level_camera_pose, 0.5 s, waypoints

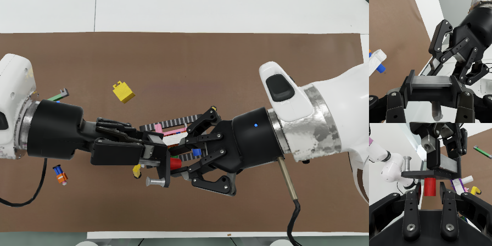R -13 327 -29, -84 46 -29, -7 43 90, 36. L -46 316 0, 88 45 -14, 38 -86 -35, 55. Camera 748, 0 99 11, 100 0 0
R497582243416546471493543590036 L488579250588545486538414465055

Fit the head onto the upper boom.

R497582243416546471492543590000 L488579250588545486539414466021
